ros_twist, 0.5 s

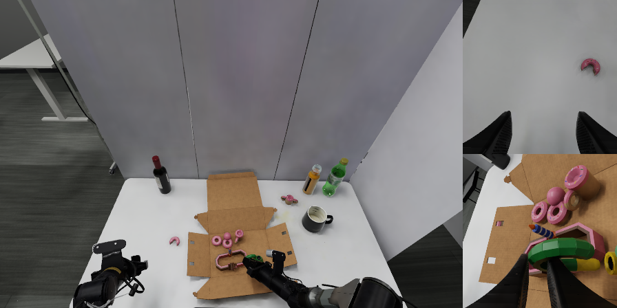R 249 -25 100, 62 67 -42, 21 -65 -73, 14. L 194 355 216, 58 15 -80, 24 -97 0, 52. Camera -46 32 945, 71 2 -71, 3 -100 1

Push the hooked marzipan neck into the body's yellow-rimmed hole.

right_twist: {linear: {x: 0.001, y: -0.004, z: -0.012}, angular: {x: 0.03, y: -0.01, z: -0.01}}
right_gripper: {position: 0.008}
left_twist: {linear: {x: 0.000, y: 0.000, z: 0.000}, angular: {x: 0.00, y: 0.00, z: 0.00}}
left_gripper: {position: 0.051}
